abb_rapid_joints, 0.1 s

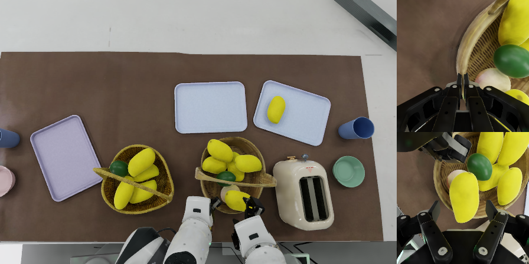R joints 24 -40 19 -157 0 135 -26, 313 -154 158, 32 4 -95, 88 -38 29, 77. L joints 22 -17 -83 -137 -27 151 -80, 323 -60 75, 22 -24 -95, 63 -70 33, 6. Camera 454 -4 851, 16 -2 -99, 0 -100 2
T_ROB_R: MoveAbsJ [24.1,-39.7,19.2,-156.8,0.2,134.8,-26.2], vmax, fine, tool0;
T_ROB_R: g_MoveTo 77.1;
T_ROB_L: MoveAbsJ [22.1,-17.2,-82.6,-136.7,-26.5,151.1,-80.2], vmax, fine, tool0;
T_ROB_L: g_MoveTo 6.1;

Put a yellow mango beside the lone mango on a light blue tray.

T_ROB_R: MoveAbsJ [23.1,-39.1,20.3,-156.7,-0.8,135.3,-24.8], vmax, fine, tool0;
T_ROB_R: g_MoveTo 77.3;
T_ROB_L: g_MoveTo 0.0;
